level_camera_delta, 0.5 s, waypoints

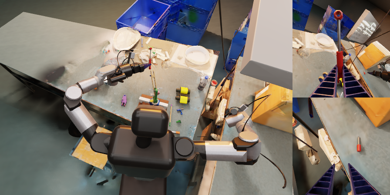R 674 1117 472, 43 76 48, 66 9 -74, 31. L 33 840 734, 84 16 52, 51 -57 -64, 13. Camera 1221, 1 87 49, 100 -1 0

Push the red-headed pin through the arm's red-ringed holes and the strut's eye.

R559531476490512495501 L500500500500500500487
